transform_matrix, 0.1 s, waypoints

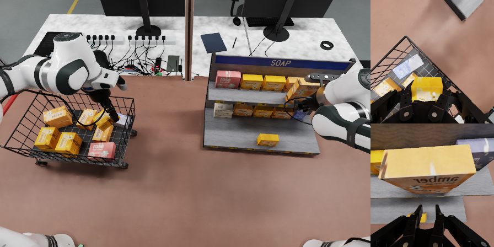R 542 -475 285, 41 -2 -91, -7 -100 -2, 35. L 484 317 296, -7 -10 -99, -77 -63 12, 63. Camera -6 10 1011, 54 1 -84, 2 -100 0
right matrix: 0.908 -0.074 0.413 0.542 -0.074 -0.997 -0.016 -0.475 0.413 -0.016 -0.910 0.285; gripper: 0.035
left matrix: 0.633 -0.771 -0.072 0.484 -0.773 -0.626 -0.098 0.317 0.030 0.118 -0.993 0.296; gripper: 0.063

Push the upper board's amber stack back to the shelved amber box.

right matrix: 0.908 -0.067 0.413 0.547 -0.060 -0.998 -0.029 -0.480 0.414 0.002 -0.910 0.287
left matrix: 0.629 -0.775 -0.068 0.484 -0.777 -0.621 -0.103 0.318 0.038 0.117 -0.992 0.296; gripper: 0.023
